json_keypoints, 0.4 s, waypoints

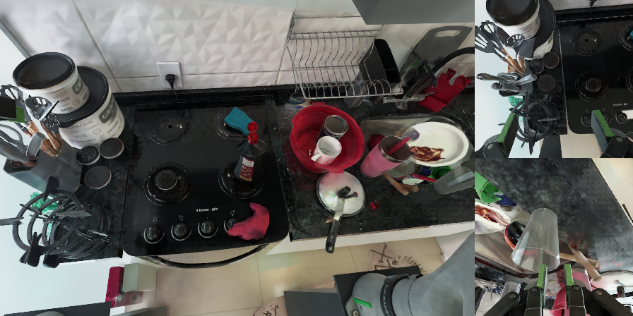R 276 -816 136, 37 30 -88, -76 64 -10, 25. L 352 333 469, 49 0 -87, -3 -100 -1, 91. Camera 75 -15 790, 47 -9 -88, -10 -99 5
{"right": {"points": [230.9, -852.0, 241.2, 292.8, -830.3, 138.2, 258.2, -801.2, 133.6]}, "left": {"points": [293.2, 332.9, 573.5, 349.8, 277.2, 467.8, 353.4, 388.0, 469.4]}}

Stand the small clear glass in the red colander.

{"right": {"points": [246.1, -833.5, 201.4, 308.2, -812.0, 98.4, 273.2, -782.5, 93.7]}}
